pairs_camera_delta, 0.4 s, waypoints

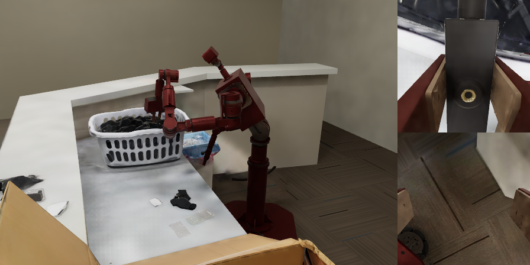R 50 238 2843, -30 87 38, 16 -35 92, 74. L -243 -73 2000, -15 82 55, 84 -18 50, 25. Base. Camera 933, 0 -94 -34

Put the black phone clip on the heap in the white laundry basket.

R: position x=+0 y=+0 z=+0 rotation rx=+0.0 ry=+0.0 rz=+0.1 | L: position x=-10 y=-18 z=+102 rotation rx=+1.5 ry=-16.8 rz=-4.5 grip=-25 | base forward=+0 left=+0 turn_left=+0.0
